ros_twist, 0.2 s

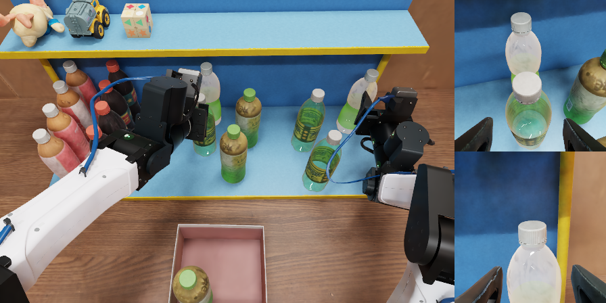R 533 -378 209, 99 -9 6, -9 -100 -1, 50. L 476 52 244, 84 -20 -51, -24 -97 -1, 50. Camera 24 -21 741, 56 0 -83, -2 -100 -1

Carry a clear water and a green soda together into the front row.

right_twist: {linear: {x: 0.144, y: -0.030, z: -0.016}, angular: {x: -0.02, y: 0.00, z: 0.00}}
right_gripper: {position: 0.051}
left_twist: {linear: {x: 0.124, y: -0.031, z: -0.075}, angular: {x: 0.00, y: 0.00, z: 0.01}}
left_gripper: {position: 0.051}
